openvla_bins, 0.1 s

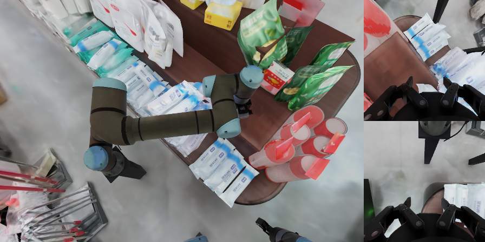R 391 507 800, 4 36 93, -71 -65 28, 88. L 239 -40 860, 3 35 93, -99 14 -2, 88. Camera 1188, -5 -36 -93

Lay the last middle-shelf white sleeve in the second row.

128 128 128 128 128 128 255 122 119 123 128 126 121 255
